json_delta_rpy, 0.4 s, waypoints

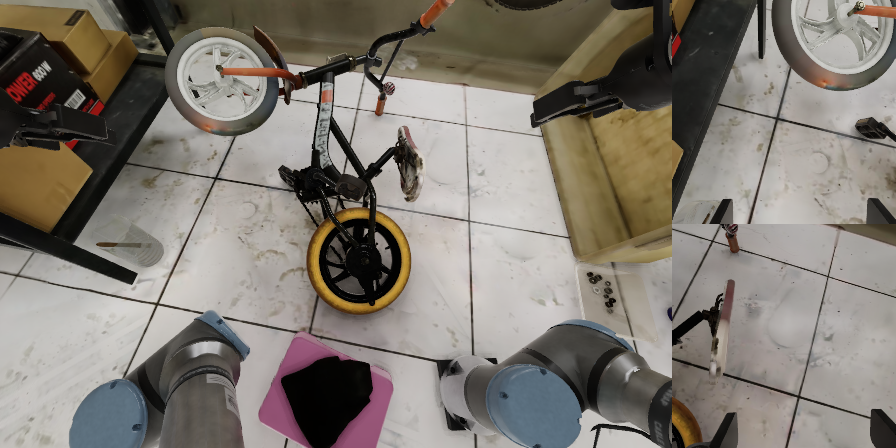R 393 -364 446, 46 -7 -89, 7 -99 11, 88. L 386 355 415, 50 -7 -86, 1 -100 8, 88. Camera 76 -9 741, 44 -3 -90, -3 -100 2

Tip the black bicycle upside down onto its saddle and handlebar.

{"right": {"position": {"x": 98.8, "y": 78.4, "z": 7.2}, "rotation": {"roll": -27.4, "pitch": 13.8, "yaw": 13.8}}, "left": {"position": {"x": 64.2, "y": -113.3, "z": -50.5}, "rotation": {"roll": -15.8, "pitch": -8.3, "yaw": -0.1}}}
